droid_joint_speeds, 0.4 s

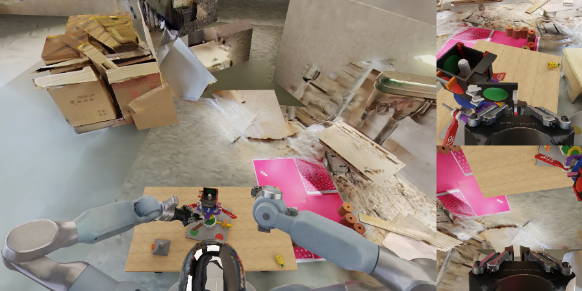R joints -62 -43 74 131 5 10 -68, 420 -204 900, 70 -15 -70, 19 98 -2, 12. L joints 100 35 -58 -123 -86 13 20, 390 52 670, 18 -68 -71, -96 -27 1, 7. Camera -59 1 1676, 68 -3 -74, -1 -100 2

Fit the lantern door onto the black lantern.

[0.00, 0.00, 0.00, 0.00, 0.00, 0.00, 0.00, 0.88, 0.02, 0.01, 0.00, 0.00, 0.01, -0.02, -0.01, 1.00]
